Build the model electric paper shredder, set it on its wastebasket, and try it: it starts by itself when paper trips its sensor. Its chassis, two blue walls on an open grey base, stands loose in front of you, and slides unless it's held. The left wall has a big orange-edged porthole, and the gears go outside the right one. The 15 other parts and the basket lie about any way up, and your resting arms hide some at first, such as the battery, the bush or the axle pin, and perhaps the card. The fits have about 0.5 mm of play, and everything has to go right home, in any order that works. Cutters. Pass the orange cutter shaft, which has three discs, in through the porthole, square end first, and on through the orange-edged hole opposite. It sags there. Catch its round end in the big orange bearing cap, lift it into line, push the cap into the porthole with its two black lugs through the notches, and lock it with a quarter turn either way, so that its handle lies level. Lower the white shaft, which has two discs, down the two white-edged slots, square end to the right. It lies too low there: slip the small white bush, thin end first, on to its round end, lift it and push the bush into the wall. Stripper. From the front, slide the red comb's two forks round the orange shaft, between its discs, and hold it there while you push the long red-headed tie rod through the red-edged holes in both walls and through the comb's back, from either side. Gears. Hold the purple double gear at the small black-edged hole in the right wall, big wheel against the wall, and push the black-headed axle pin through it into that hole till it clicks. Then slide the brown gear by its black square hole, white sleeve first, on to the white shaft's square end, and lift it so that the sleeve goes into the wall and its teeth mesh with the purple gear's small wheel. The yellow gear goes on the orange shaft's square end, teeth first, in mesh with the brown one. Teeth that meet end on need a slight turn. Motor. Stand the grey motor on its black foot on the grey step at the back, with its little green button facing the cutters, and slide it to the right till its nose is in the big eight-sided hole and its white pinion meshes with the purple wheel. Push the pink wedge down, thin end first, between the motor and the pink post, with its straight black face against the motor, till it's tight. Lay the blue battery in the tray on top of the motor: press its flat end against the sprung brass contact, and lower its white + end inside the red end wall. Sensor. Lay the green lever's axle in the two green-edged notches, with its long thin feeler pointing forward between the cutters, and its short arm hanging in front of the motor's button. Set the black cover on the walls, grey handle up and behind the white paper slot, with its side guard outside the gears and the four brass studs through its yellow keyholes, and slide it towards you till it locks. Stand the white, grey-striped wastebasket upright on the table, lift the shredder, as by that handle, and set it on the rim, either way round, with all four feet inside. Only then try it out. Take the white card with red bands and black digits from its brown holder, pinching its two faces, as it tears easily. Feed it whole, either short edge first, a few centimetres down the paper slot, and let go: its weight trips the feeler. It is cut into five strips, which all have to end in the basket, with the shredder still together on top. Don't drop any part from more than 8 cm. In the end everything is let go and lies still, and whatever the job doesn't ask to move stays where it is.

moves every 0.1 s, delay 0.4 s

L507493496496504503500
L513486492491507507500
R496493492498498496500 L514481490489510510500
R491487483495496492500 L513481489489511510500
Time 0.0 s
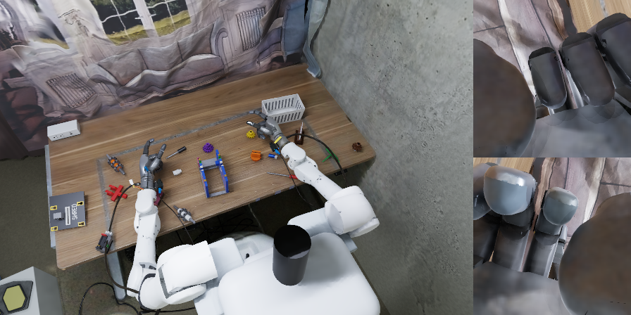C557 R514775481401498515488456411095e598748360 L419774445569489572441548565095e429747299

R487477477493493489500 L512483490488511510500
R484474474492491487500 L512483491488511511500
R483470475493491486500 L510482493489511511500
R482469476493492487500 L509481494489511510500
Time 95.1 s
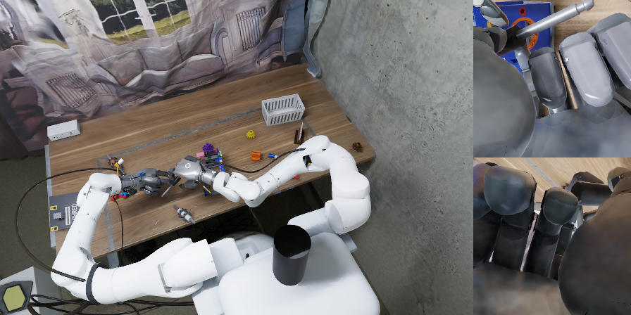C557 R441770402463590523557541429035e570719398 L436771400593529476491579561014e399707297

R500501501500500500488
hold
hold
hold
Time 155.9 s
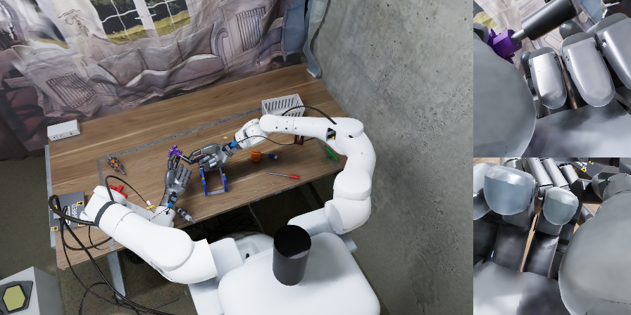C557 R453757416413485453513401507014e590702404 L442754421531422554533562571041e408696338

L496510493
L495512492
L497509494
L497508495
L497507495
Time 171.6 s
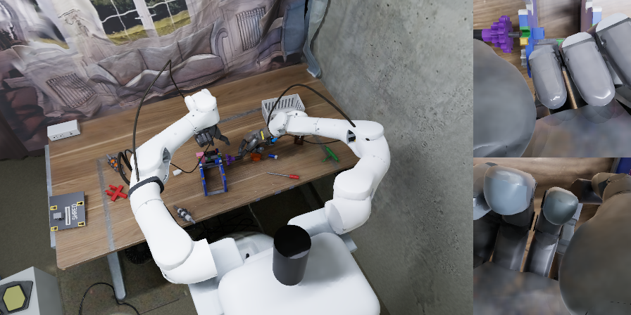C557 R503793444456562436504430429014e604700399 L480764438545574450436566540093e438688365

R496500499
R498500499
hold
hold
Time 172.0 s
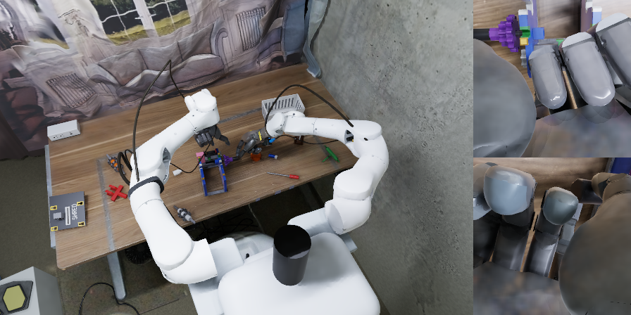C557 R501793443456562435504429429014e603701399 L480764438545574450436566540093e438688365

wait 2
L489499498501494497460
L479498496502488493460
L472498494502484491460
L472498493502484490460
L474501493502484489462
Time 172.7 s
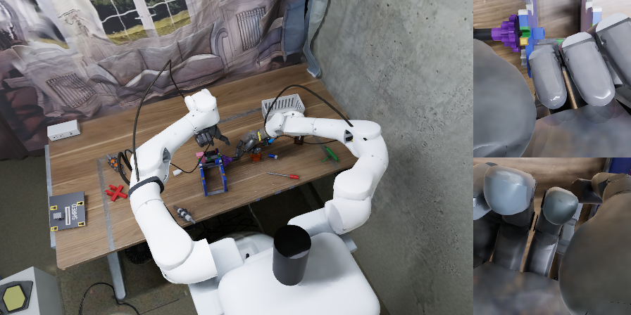C557 R501793443456562436504430429014e603701399 L479764438547574452436566539071e436689363

L467499498504482491486
L465501500504482492500
L469506499504483492500
L475514495502483490500
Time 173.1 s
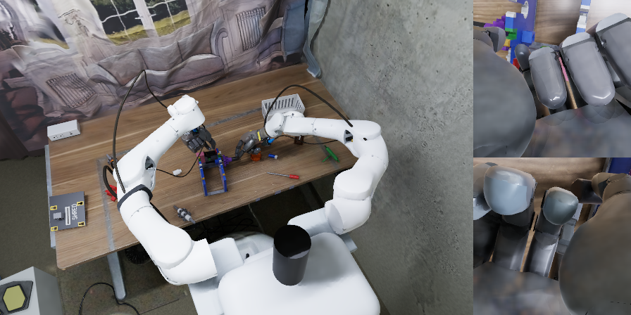C557 R501793443456562436504430429014e603701399 L472765435566566465439575527000e425692356

L476519494502483490500
L478524494502483489500
L481528493502483489500e486526467
L483533493501483489500e487522467
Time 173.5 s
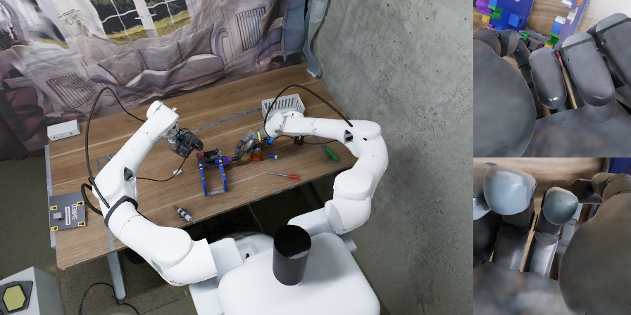C557 R501793443456562436504430429014e603701399 L461766435579559485443581517000e414696346

L478536494501483492500
L484538494501484491500
L491536494501486492500
L495530494500490494500
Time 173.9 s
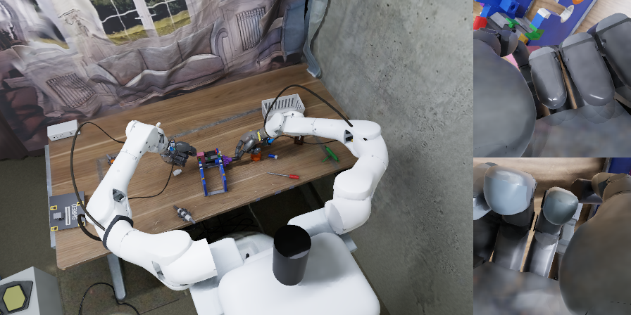C557 R501793443456562436504430429014e603701399 L455774433589546507454588509000e410707335

L498524496500492495500e499509486
L500518499501493495500e499507490
L499518498500495497500
L500515497500496498500
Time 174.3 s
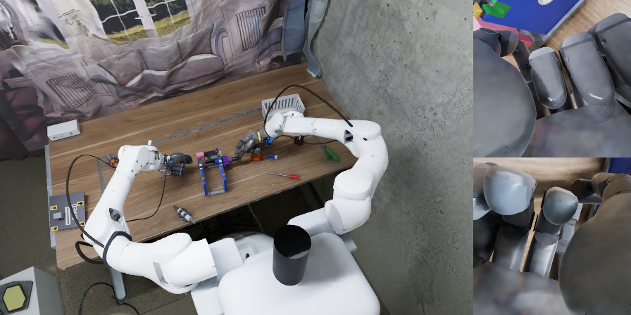C557 R501793443456562436504430429014e603701399 L450786432590537524462592502000e408715325

L501510499500497498500
L504506500
L505503502500498499500
L507501502
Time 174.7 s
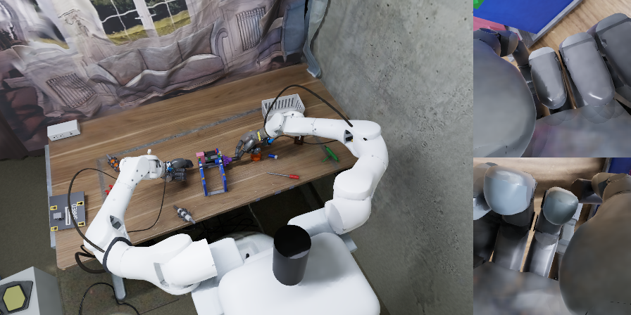C557 R501793443456562436504430429014e603701399 L450792432589532531466594501000e408718322

L508502502
L507501502
L504500502
hold
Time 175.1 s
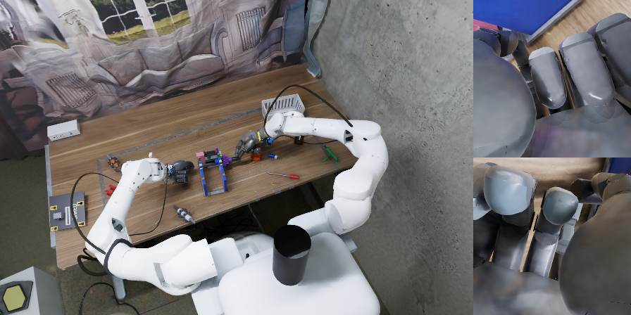C557 R501793443456562436504430429014e603701399 L452794432589531533467594500000e409719321

hold
hold
L503500501500499499500
L506500502
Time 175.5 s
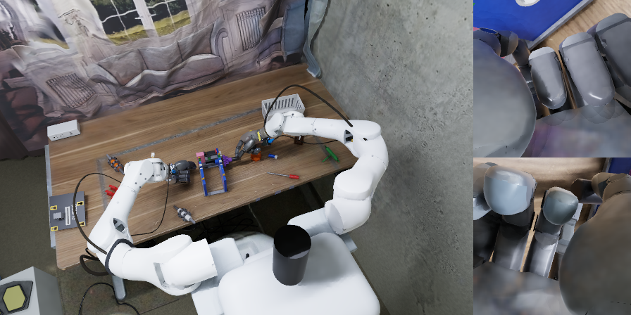C557 R501793443456562436504430429014e603701399 L454794433589531533467595500000e410720322

L506500502
L506499502
L506499502
L504499501
L503499501
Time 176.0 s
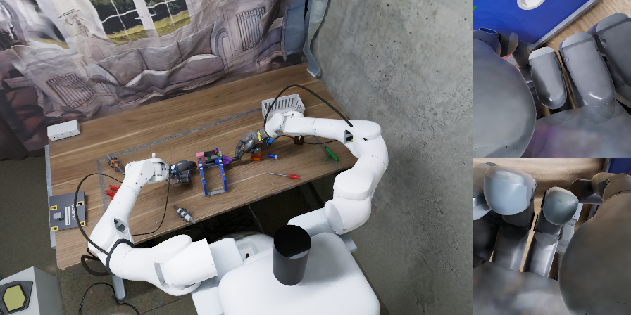C557 R501793443456562436504430429014e603701399 L455794433589530534468595499000e410721322

hold
hold
hold
R498500500
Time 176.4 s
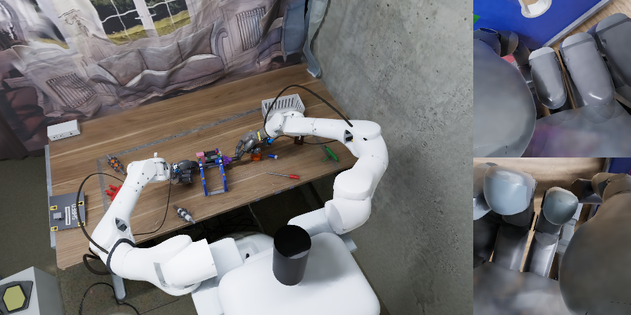C557 R501793443456562436504430429014e602701399 L456794433589530534468595499000e410721322

R496500500
R495500499
R496500500
R496499499
R496498499
R496498499
R496498498
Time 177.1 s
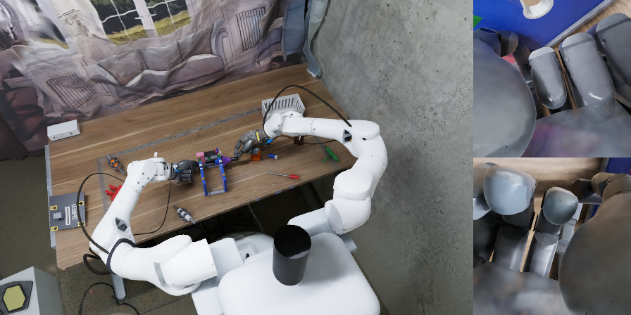C557 R499793442456562436504430429014e602701400 L457794434589530534468595500000e411721322

R496498498
R495497498
R494497497
R494496497
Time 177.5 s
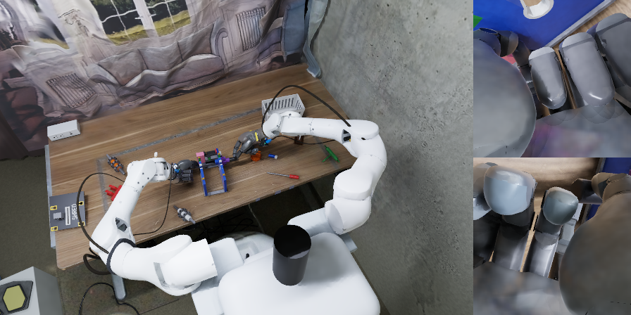C557 R498793442456562436504430429014e601701400 L457794434589530534468595500000e411721322

R494496497
R495497498
R495497498
R495497498
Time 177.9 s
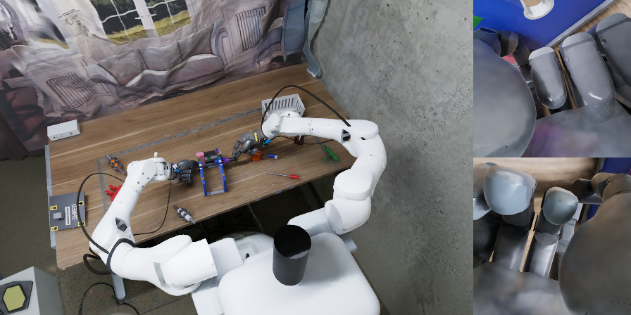C557 R497793442456563436503430429014e601701400 L456794434589530534468595500000e411721322

R500500500500500500490
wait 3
R498500499
R496499499
R495499499
R493499498
R492499498
R492499497
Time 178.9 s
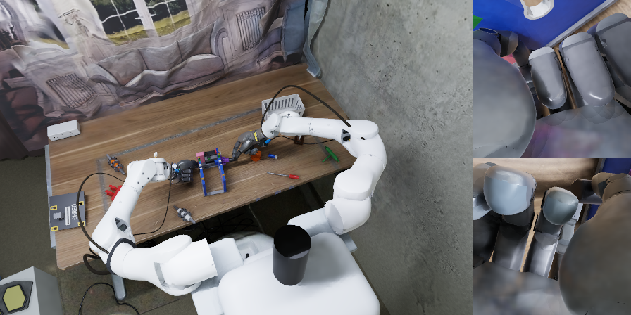C557 R497793442456563436502429429014e601701400 L456794434589530534468595500000e411721322

R493499497 L502500499
R500500500500500500490 L503499499
L504499499
L504500499
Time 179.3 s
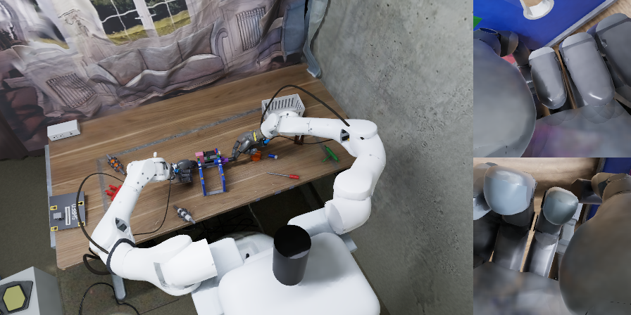C557 R497793442456563436502430429014e600701400 L455794434589531534468595500000e410721322

L504500499
R500500500500500500521 L504500499
R500500500500500500521 L504500499
R499500500500500500515 L504500499
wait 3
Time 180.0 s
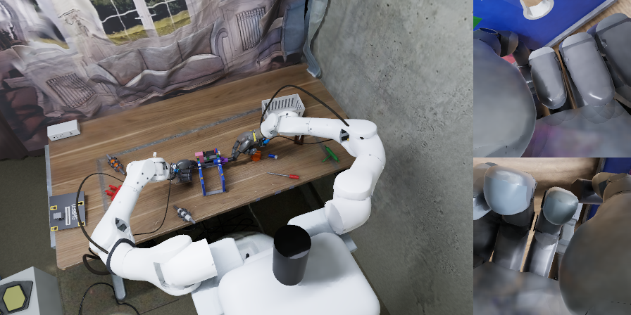C557 R496793442456563436502430429027e600701400 L456794434589530534468595499000e410721322

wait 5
R505500501
R509499502
R515499503
R516498503
R511499502
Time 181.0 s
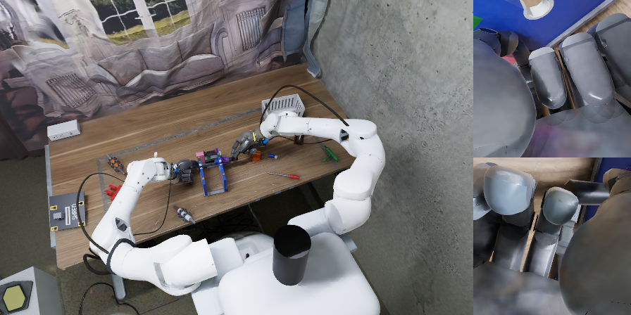C557 R496793442456563436502430429029e600701400 L456794434589530534468595500000e411721322

R509499502
R509499501
R511499503
R509499502
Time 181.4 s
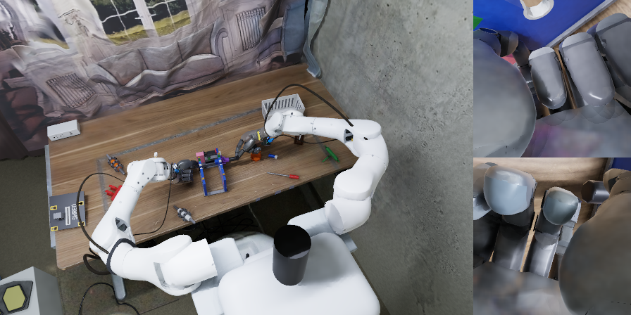C557 R502792444456563437501430429029e603700399 L456794434589530534468595500000e411721322

R507499502
R508500502
R508500502
R507500501
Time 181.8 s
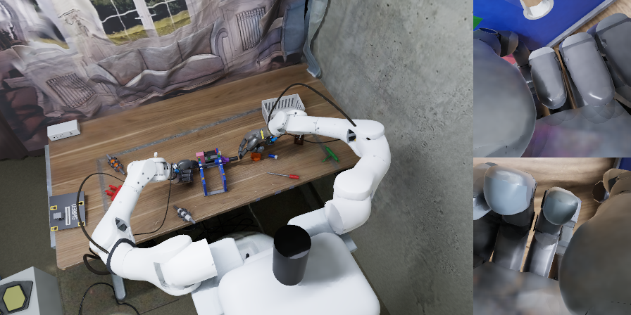C557 R505792444456563436502430429029e605699398 L456794434589530534468595500000e411721322

R504499500
hold
hold
hold
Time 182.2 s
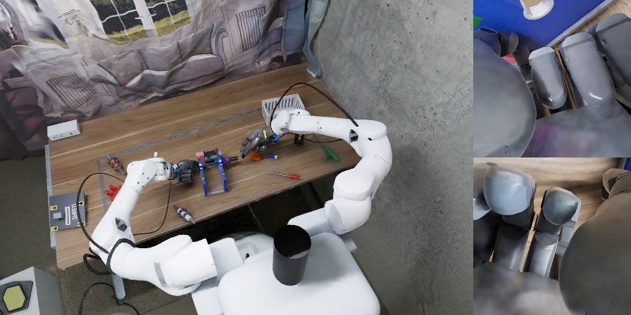C557 R508792445456563437501430429029e606699398 L456794434589530534468595500000e411721322

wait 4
L488499497500499501500
L476499495
L463494494500493506500
L457489496499487510500
L470488499500490508500
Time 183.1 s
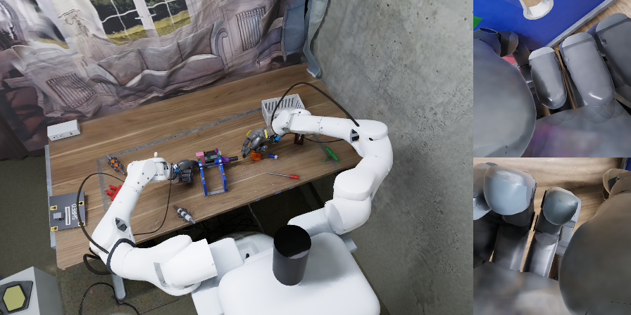C557 R508792445456563436502430429029e606699398 L456794433589530534468595500000e410721321

L470489499500490509500
L465488499499487511500
L474490500499491508500
L474491500500491508500
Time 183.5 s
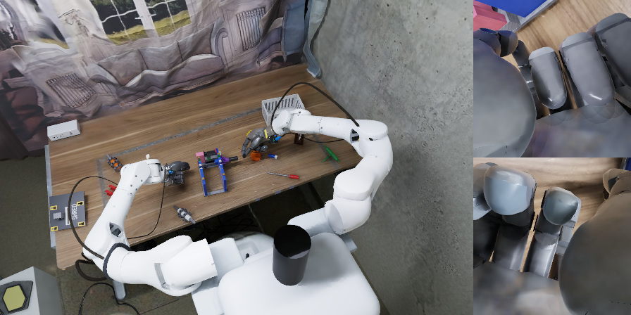C557 R508792445456563436502430429029e606699398 L444792431582538543460592494000e407720317

L467491499499488510500
L461490499499485513500
L461491500499485513500
L458493499498486514500
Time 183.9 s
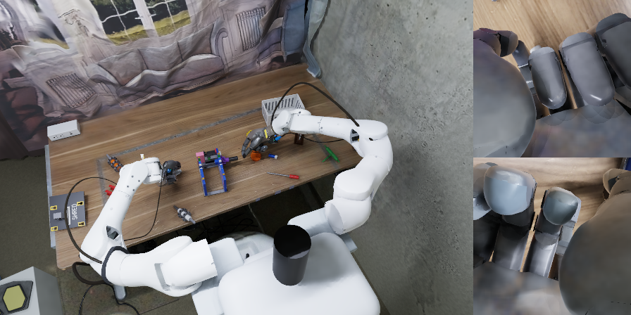C557 R508792445456563436502430429029e606699398 L435790430570549552451586485000e406718315

L446490499498484517500e485397542
L434489498498480520500e499390554
L421489496498476523500e512392562
L421487494498479521500e515406552
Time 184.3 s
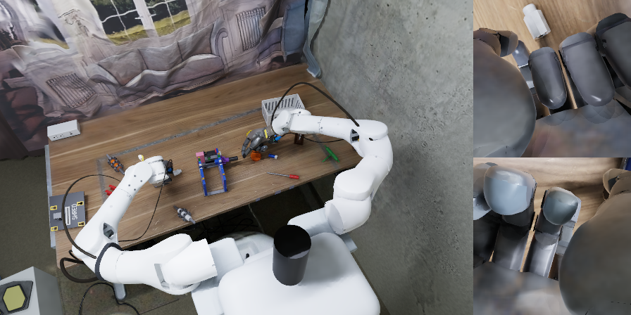C557 R508792445456563436502430429029e606699398 L427790429555558560444579475000e403709318

L420482494500483520500e514421539
L426477498501488518500e513437526
L447476503502494513500e510456517
L462484507502493511500
